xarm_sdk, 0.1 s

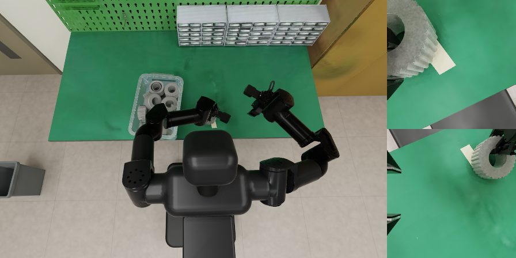R 436 -307 165, 14 24 -96, 87 -49 1, 54. L 432 -47 47, 1 1 -100, -88 48 -1, 36. Camera -34 40 1261, 32 0 -95, -3 -100 -1
right.set_servo_cartesian([436.2, -307.4, 165.0, 179.6, -16.0, 60.7])
right.set_gripper_position(431)
left.set_servo_cartesian([432.1, -47.4, 47.2, -179.6, 0.7, -118.6])
left.set_gripper_position(290)

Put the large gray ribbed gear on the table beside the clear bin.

right.set_servo_cartesian([435.1, -308.3, 164.7, 179.8, -15.4, 60.7])
right.set_gripper_position(422)
left.set_servo_cartesian([431.2, -48.2, 39.0, -179.6, 0.6, -118.6])
left.set_gripper_position(124)
